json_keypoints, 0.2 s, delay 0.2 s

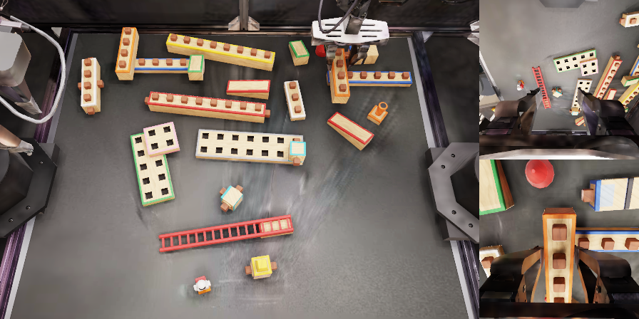R 285 -213 48, -1 0 -100, 0 -100 0, 31. L -8 288 281, 0 -31 -95, 100 1 0, 49. Camera -254 2 729, 41 0 -91, 1 -100 0
{"right": {"points": [286.1, -212.6, 167.7, 284.8, -187.1, 47.7, 285.0, -238.3, 47.7]}, "left": {"points": [-8.0, 325.7, 394.9, 26.6, 288.3, 280.9, -42.8, 287.7, 281.1]}}

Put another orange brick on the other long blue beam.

{"right": {"points": [284.1, -212.6, 159.2, 281.9, -204.9, 39.0, 281.9, -224.9, 39.4]}, "left": {"points": [-8.2, 325.7, 395.0, 26.5, 288.3, 281.0, -43.3, 287.7, 281.3]}}
